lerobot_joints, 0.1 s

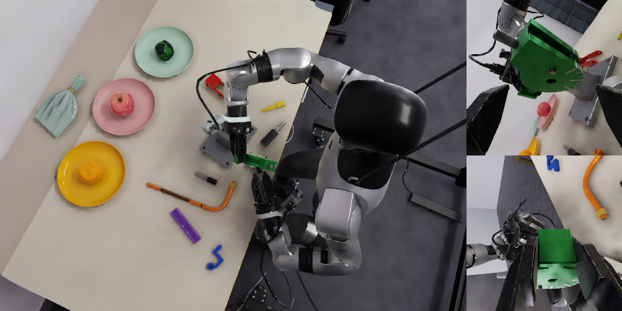R joints -92 -27 67 40 97 76 44, 244 65 134, -38 80 -47, 46 -28 -84, 30. L joints 19 15 16 -6 43 -75 -7, 173 82 108, 61 -77 20, -22 -41 -89, 82. Camera 153 304 972, 12 -27 -96, -91 -40 0
{"right_j1.pos": -91.7, "right_j2.pos": -26.6, "right_j3.pos": 66.6, "right_j4.pos": 40.4, "right_j5.pos": 96.9, "right_j6.pos": 75.9, "right_j7.pos": 43.6, "right_grip.pos": 37, "left_j1.pos": 18.9, "left_j2.pos": 15.1, "left_j3.pos": 16.0, "left_j4.pos": -5.8, "left_j5.pos": 42.7, "left_j6.pos": -75.1, "left_j7.pos": -6.9, "left_grip.pos": 100}

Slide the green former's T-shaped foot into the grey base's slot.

{"right_j1.pos": -91.7, "right_j2.pos": -26.5, "right_j3.pos": 66.6, "right_j4.pos": 40.5, "right_j5.pos": 96.9, "right_j6.pos": 75.9, "right_j7.pos": 43.7, "right_grip.pos": 0, "left_j1.pos": 18.1, "left_j2.pos": 14.5, "left_j3.pos": 14.8, "left_j4.pos": -6.8, "left_j5.pos": 42.7, "left_j6.pos": -73.1, "left_j7.pos": -7.8, "left_grip.pos": 100}
